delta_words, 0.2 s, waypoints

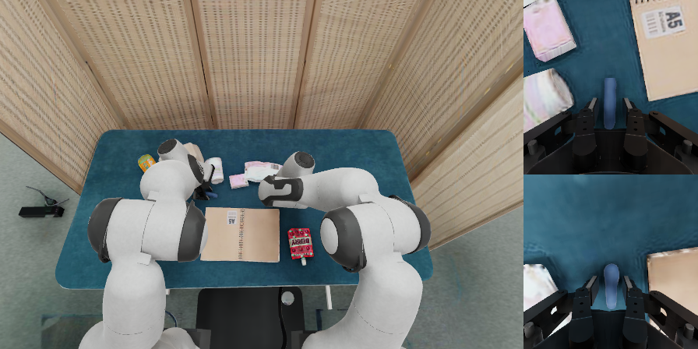R 69 1100 505, -25 97 5, -20 0 -98, 33. L -204 1095 515, 26 96 -5, -20 1 -98, 33. Camera 1121, 2 88 48, 100 -2 0

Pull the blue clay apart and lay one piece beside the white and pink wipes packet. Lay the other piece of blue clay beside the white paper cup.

R right 10 up 50 tipaway 0 open 35 L left 10 up 50 tipaway 0 open 36
